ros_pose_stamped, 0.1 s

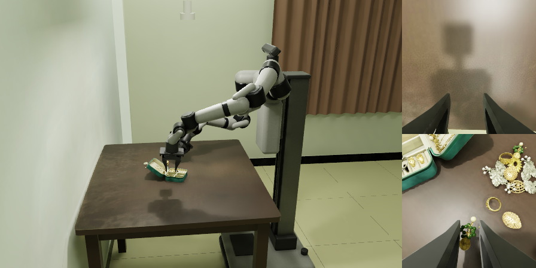R 480 -6 44, 50 53 -69, 68 -73 -7, 20. L 513 338 134, 7 -3 -100, -100 3 -7, 34. Camera 531 1799 831, -10 -93 -34, -99 10 0
right_pose: {position: {x: 0.4797, y: -0.0063, z: 0.0436}, orientation: {x: -0.859, y: -0.324, z: -0.355, w: 0.176}}
right_gripper: {position: 0.0197}
left_pose: {position: {x: 0.5132, y: 0.3382, z: 0.1336}, orientation: {x: -0.694, y: 0.719, z: -0.036, w: 0.013}}
left_gripper: {position: 0.0343}

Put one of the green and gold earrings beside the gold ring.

right_pose: {position: {x: 0.4643, y: -0.0087, z: 0.0195}, orientation: {x: -0.859, y: -0.331, z: -0.348, w: 0.176}}
right_gripper: {position: 0.0075}
left_pose: {position: {x: 0.5133, y: 0.3383, z: 0.1336}, orientation: {x: -0.694, y: 0.719, z: -0.036, w: 0.014}}
left_gripper: {position: 0.0351}
